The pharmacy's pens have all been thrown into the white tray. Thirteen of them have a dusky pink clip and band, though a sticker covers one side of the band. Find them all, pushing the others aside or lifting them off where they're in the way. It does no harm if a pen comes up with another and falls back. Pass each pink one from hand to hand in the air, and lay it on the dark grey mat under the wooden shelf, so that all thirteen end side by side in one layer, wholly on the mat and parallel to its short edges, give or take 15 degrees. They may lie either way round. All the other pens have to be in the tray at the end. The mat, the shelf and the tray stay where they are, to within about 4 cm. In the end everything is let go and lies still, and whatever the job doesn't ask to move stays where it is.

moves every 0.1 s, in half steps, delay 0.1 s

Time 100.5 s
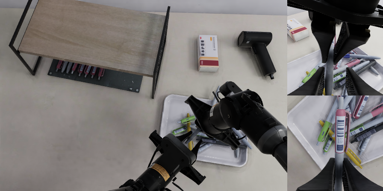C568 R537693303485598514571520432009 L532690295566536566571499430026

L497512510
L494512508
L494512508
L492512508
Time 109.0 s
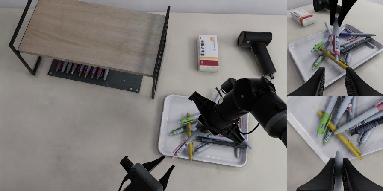C568 R537694303472596500571520432009 L514694280565536567571500430026

L500496498
hold
hold
hold
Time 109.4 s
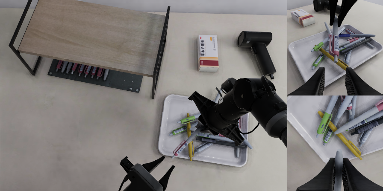C568 R537694303472596500571521432009 L514693279565536567572500430026

hold
L513498513
L528498529
L536498538
L536504544
L530508534
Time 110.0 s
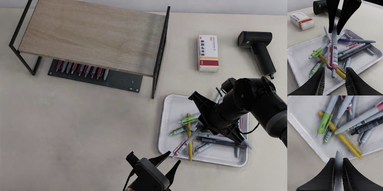C568 R537694303472596500571521432009 L519691283565535567572498431026

L524508529
L513510517
L505510510
L500510504
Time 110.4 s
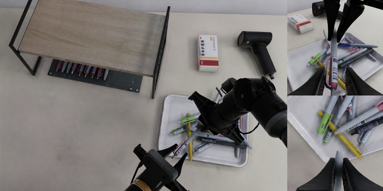C568 R537694303472596500571521432009 L522691287565535567572498431026

L500508504
L500508504
L500508504
L500506504500500502473
L500504502500498500473
L500502500500500500486
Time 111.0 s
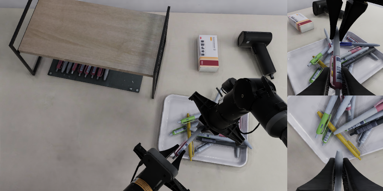C568 R537694303473596500571520433009 L522692288565536567572499431014

L500502500500500500487
L500502500500500500487
R498500502500502502514
R498500502500502502511
R498500500500502500507
hold
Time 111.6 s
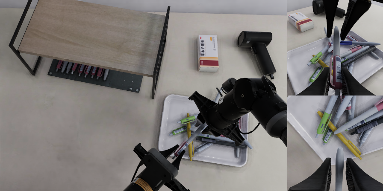C568 R537693303472596500571520432019 L522693288565536567572500431014

L500496500
L500496500
R508476500 L479510491500496500490
R516450501 L457524482498492500490
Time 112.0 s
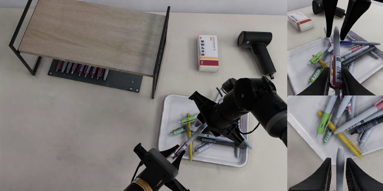C568 R537693303472596500570520432019 L522693288565536567572500431014

R522458501494512496500 L410526497494476502490
R528480500488526493500 L371524517492460504490
R532514500481540489500 L354520550492450504490
R530534502479548487500 L354518572494450502490
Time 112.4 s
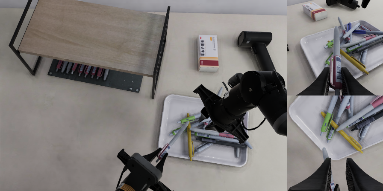C568 R539687304472596500564519425019 L509698287555540573580501439014

R528546504477552485500 L367522597496454498490
R528550504475552485500 L378526611500458498490
R528550506477554485500 L396532620502466498490
R528550508477554485500 L408540623502472498490
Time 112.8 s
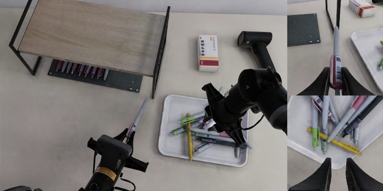C568 R542692304478597496544506411019 L490701301536542583592500460014

R529550510479554485500 L425540624504478498490
R529550510479554485500 L439534625506482496490
R525546509481550487500 L455530625508486496490
R524544507481546489500 L465528624508488498490
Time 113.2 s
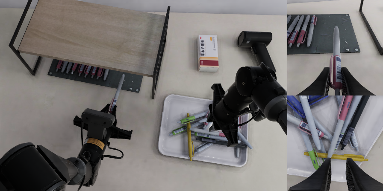C568 R545698306482598490515493401019 L475709322523542588597500474014

R520538505483536489500 L482524609508492498490
R518532505487530491500 L493522595506496498490
R514522503492518492500 L499518556
R512516499494508496500 L499512524
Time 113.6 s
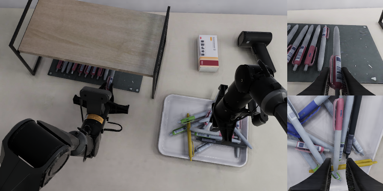C568 R548704307485598485491484402019 L472713343519536591598499480014

R508512500 L496508504
R508510498 L496504500
R506510498 L496504500
R506510498 L496504500
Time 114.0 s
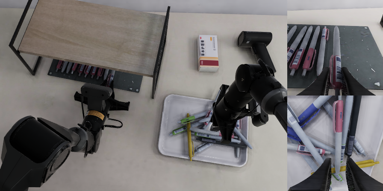C568 R548704307485598485488483402019 L472714344520537591598499479014

R506508498 L496504500
R506504498
R504502498
hold
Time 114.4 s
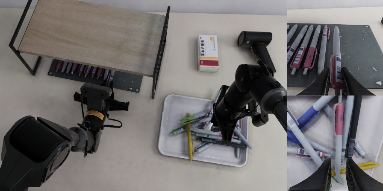C568 R549705307485598484488482402019 L472715344519537591598499480014

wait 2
R498518496 L503504518
R496536494 L506508538
R492552492 L509512552502500500490
R489562489 L509516558
